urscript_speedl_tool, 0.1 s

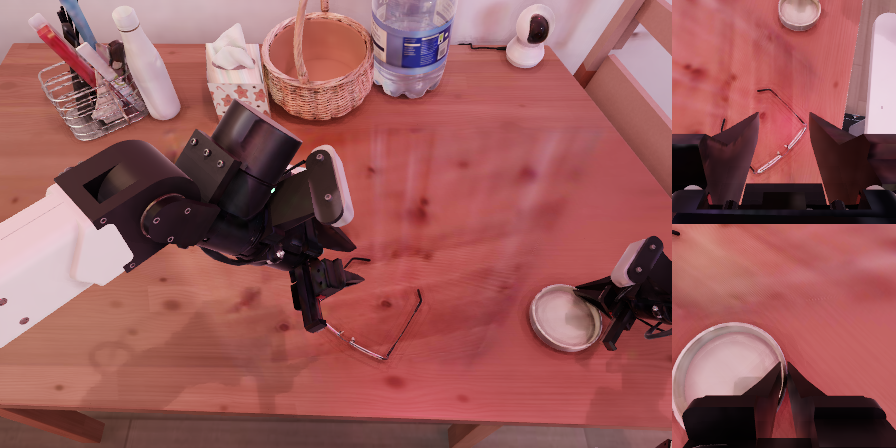R 347 686 299, -49 75 44, 66 -1 76, 5. L 2 462 237, 63 77 13, 20 0 -98, 37. Camera 713, -2 85 53, 100 3 0

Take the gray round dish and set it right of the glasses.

speedl(in_tool([0.002, 0.007, 0.003, 0.03, 0.00, 0.00]), a=5) # right
rq_move(255) # right
speedl(in_tool([0.000, 0.000, 0.000, 0.00, 0.00, 0.00]), a=5) # left
rq_move(146) # left
